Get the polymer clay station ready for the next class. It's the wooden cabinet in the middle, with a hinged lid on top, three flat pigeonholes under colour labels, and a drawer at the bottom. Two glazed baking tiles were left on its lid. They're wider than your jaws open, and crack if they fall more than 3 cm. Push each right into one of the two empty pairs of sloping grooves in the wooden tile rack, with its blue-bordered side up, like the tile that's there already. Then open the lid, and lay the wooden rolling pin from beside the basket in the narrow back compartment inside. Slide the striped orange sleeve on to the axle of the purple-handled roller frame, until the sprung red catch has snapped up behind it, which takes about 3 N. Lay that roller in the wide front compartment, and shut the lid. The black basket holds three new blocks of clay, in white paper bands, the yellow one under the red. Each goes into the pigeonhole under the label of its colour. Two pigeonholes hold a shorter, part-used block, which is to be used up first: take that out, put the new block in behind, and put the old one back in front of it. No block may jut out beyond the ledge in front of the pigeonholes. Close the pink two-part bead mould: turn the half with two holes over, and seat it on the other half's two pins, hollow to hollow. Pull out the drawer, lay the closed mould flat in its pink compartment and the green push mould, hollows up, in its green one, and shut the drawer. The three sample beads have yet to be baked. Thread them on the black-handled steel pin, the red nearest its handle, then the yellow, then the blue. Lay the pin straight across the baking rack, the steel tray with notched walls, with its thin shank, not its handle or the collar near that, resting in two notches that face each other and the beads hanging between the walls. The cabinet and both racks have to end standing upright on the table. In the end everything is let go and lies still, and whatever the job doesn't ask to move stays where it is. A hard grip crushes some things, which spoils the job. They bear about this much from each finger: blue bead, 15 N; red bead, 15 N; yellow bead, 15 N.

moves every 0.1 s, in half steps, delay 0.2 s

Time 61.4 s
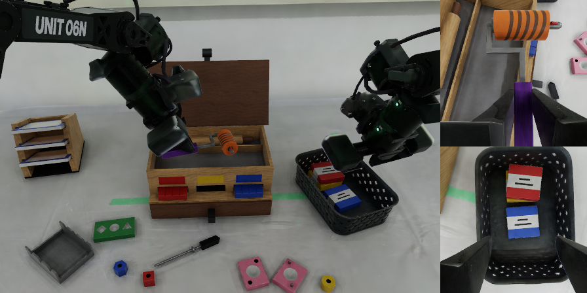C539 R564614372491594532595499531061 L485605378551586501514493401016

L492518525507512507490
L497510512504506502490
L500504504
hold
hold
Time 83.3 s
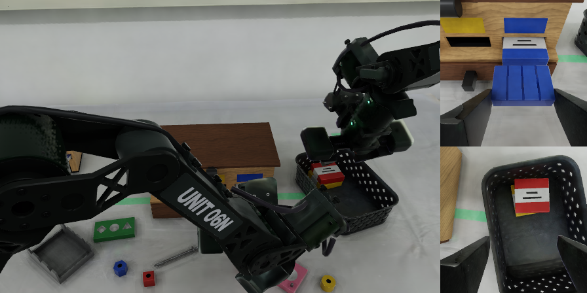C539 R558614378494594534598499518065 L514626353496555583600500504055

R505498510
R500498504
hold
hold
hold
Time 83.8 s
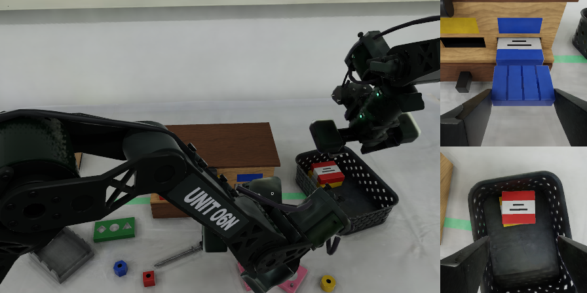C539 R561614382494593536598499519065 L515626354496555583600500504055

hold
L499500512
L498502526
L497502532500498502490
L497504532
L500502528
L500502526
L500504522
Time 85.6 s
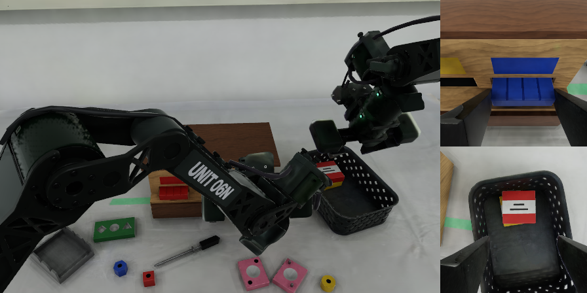C539 R561614382494593536598499519065 L514628371495554584600501505055

hold
hold
hold
R502524502 L500502500500500500515
R500546502 L500500500500500500515
R500542498 L500500500500500500511
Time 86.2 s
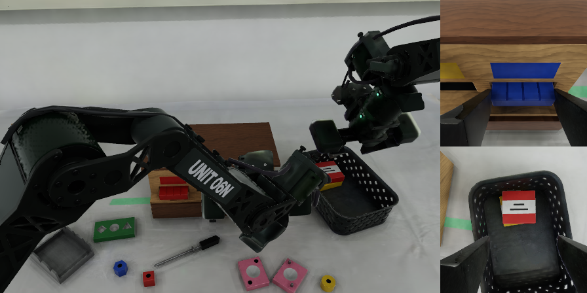C539 R561614382494593536598499519065 L514628372495554584600501505057

R500526498
R500512500
R500506500
L494486471
L491470443
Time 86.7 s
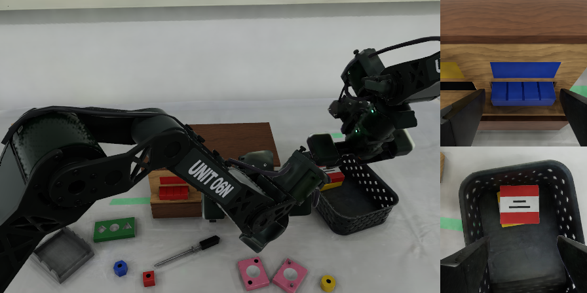C539 R561621382494593536598499519065 L514628372495554584600501505068

L448462451
L402466477
L376488491504500500500
L378508489
L395516489
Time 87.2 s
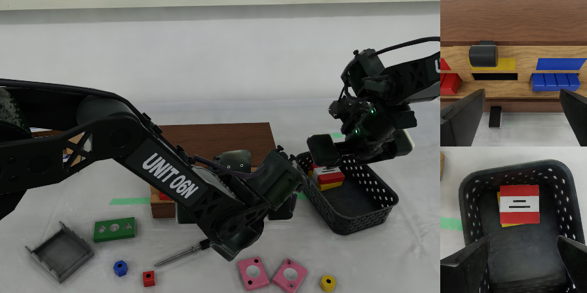C539 R561621382494593536598499519065 L497620363495554584600501505068

L410514492
L440506495
L462502497
L484498499
L496498498
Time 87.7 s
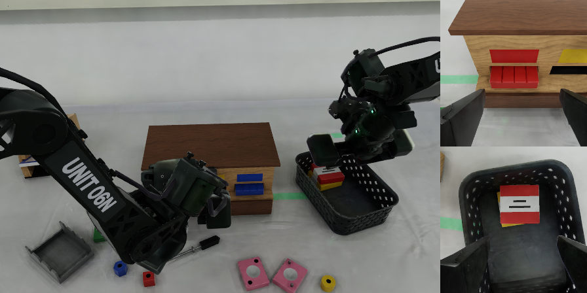C539 R561621382494593536598499519065 L478623361496553584600501504068

hold
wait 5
R497532514 L498510520
R492566525 L499522538502498500500
R494566526 L499522538
R496548520 L500516528
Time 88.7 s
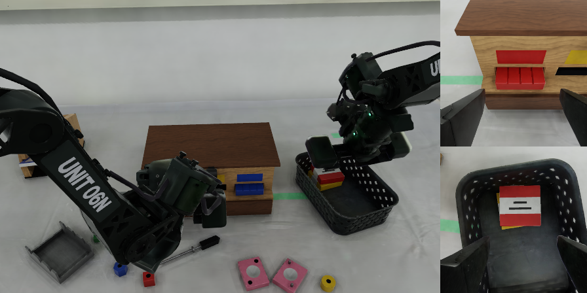C539 R561625383494593536598499519065 L477624363496553585600501505068

R497532514 L499510516
R497524510 L501506510
R499514506 L501502506500500500475
R501506506 L502502504500500500475
R500504502500498502478 L500500500500500500484
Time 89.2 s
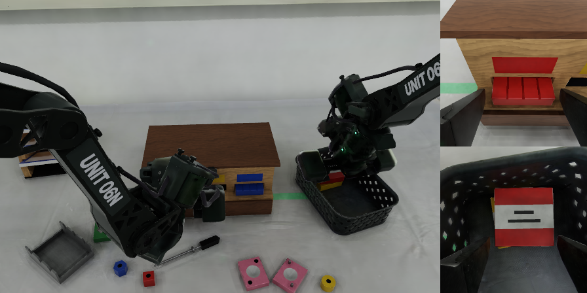C539 R560636387494593536598499519065 L477627369495553585600501505059

R500502500500498502478 L500500500500502500489
R500500500500500500487 L498502500500500502489
R502502498500500498490 L500500500500500500489
R502502500500502500490
R500500498500500500490
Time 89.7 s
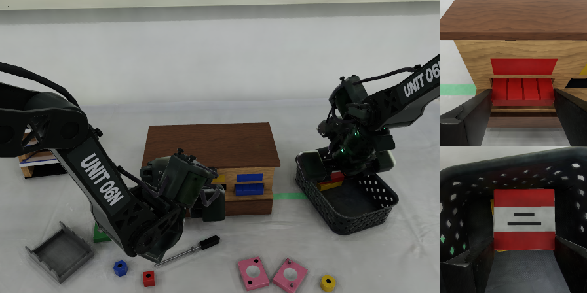C539 R560636387493593536598499520055 L477627369495553585600501505055

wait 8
R500466500 L502500478
R500432496 L504500456
R490412473500502500490 L485486444496500500490
R481416444 L467470445492500499490
R467426419500504500490 L437468440484500499490
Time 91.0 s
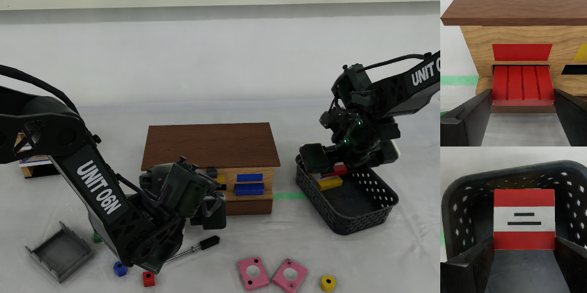C539 R559625385493593536598499520055 L477626362496554584600501504055

R456434410500504500490 L417474435480500500490
R446440407500506500490 L408490432478500500490
R444444407498506500490 L410500430478500500490
R434452408498506500490 L410506430478502498490
R427458411500506502490 L412510432478502500490
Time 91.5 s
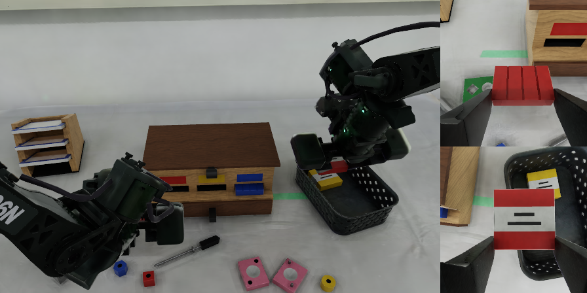C539 R549610366495593536599499517055 L459621347495565575600501505055

R417470421500506502490 L425508443482500500490
R406480430498506500490 L438504452486500499490
R394496447498506500490 L459500468492500499490
R389510460500506500490 L476498480494502499490
R385524484500506502490 L491496493
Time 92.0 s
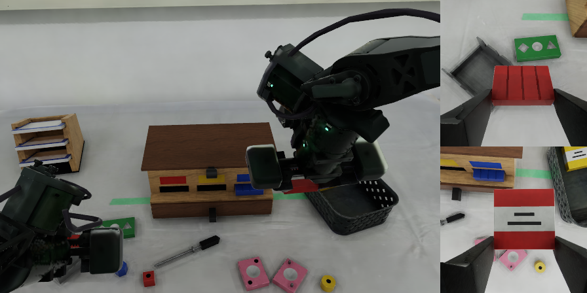C539 R528602346497594535599499512055 L440622332496577564600501505055

R384536498 L496498500
R386544514498504500490
R391550525500504500490
R398556537
R404558546500504500490
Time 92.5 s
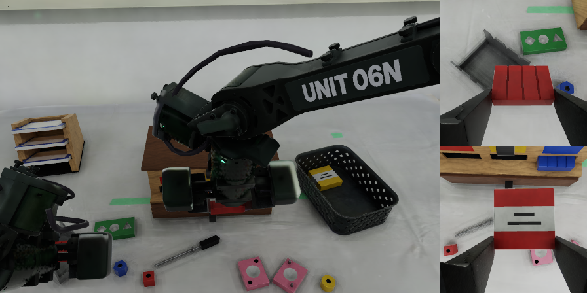C539 R500611343498594534600499509055 L438622331497578562600500504055

R420552545
R436544541
R457530528
R472516520
R487506509
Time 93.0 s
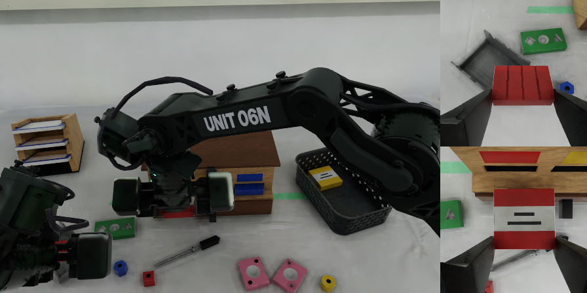C539 R480625353500594533600498506055 L438622331497578562600500504055

R496500504
hold
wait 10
R497506506
R499514514
R498510518
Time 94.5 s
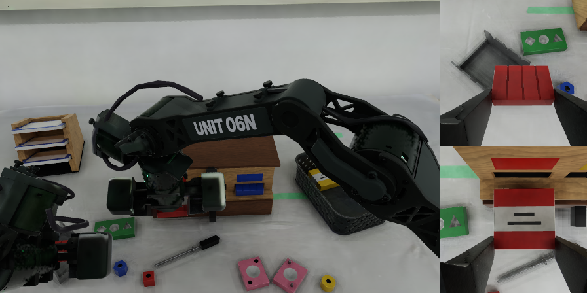C539 R478626355500594534600498506055 L438622331497578563600500504055

R500506520
R498502520
R500504522
R498500524502502500490
R498500522
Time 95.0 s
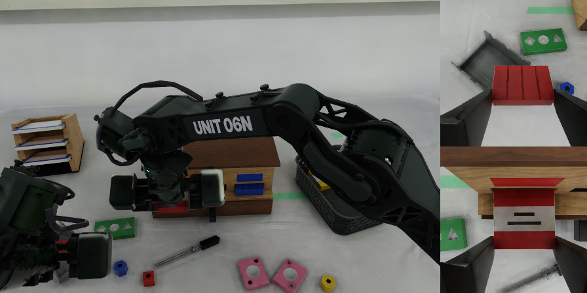C539 R478628360499594534600498506055 L438622331497578563600500504055

R501502516
R499500512
R500502504
hold
hold
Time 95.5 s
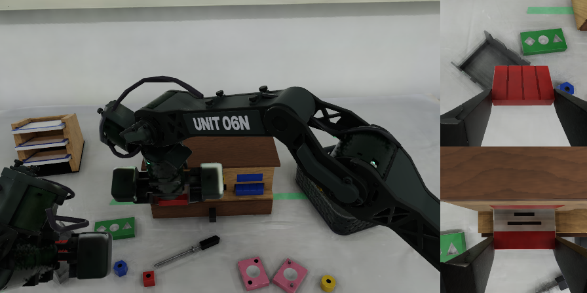C539 R477628364500594535600498505055 L438622331497578563600500504055

hold
R500500500500500500514
R500500500500500500511
R500500500500500500508
hold
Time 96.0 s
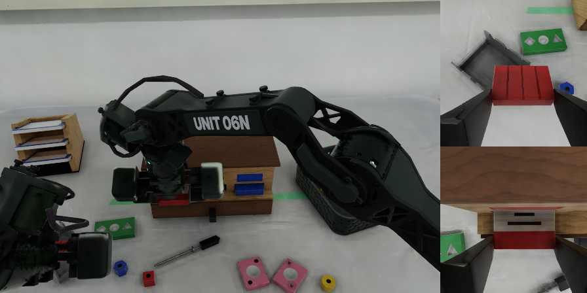C539 R478628364500594535600498505065 L438622331497578563600500504055

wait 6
R506474480
R512448459
R546436458498498500500 L544502524510500501490
R581436471 L584506545518498500490
R606450485498496500500 L606508555524498498490
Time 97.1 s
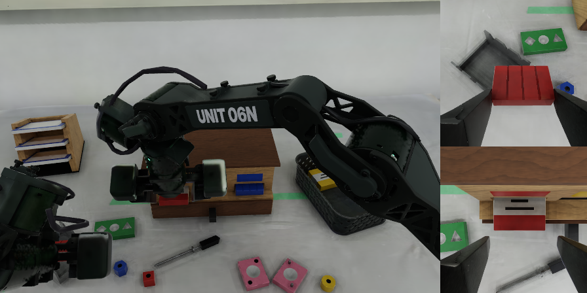C539 R480622359500594534600498506065 L440622331497578563600501504055

R611458494498494500500 L606508555524498498490
R616472504496494500500 L604508555522500500490
R617478512496496500500 L602506555522500502490
R619490520496494500500 L584506545520500502490
R616498526494494499500 L571506536516500499490
